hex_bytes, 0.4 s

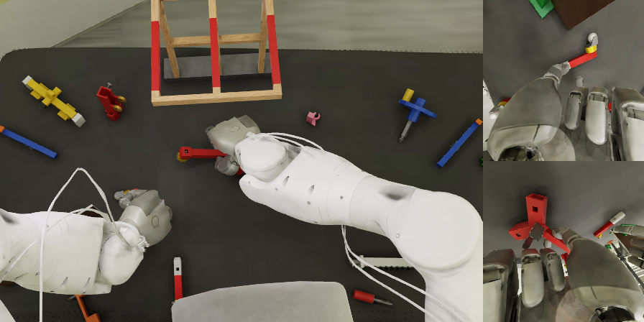R -51 976 346, -22 98 3, 9 5 -99, 11, tips -44 -82 193, -43 -99 194, -28 -73 100, -8 -77 94, 10 -85 84. L -198 965 210, -37 85 38, 72 0 70, 28, tips -49 74 194, -48 110 192, -28 77 99, -7 79 94, 11 85 83. Camera 1015, 0 95 32, 100 0 0

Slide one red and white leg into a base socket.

800800800800800800FFF8008008008008008008008008008008008008008008007F67FC8B17EA8047F2AD9800800800800800800800800800800800800800800800
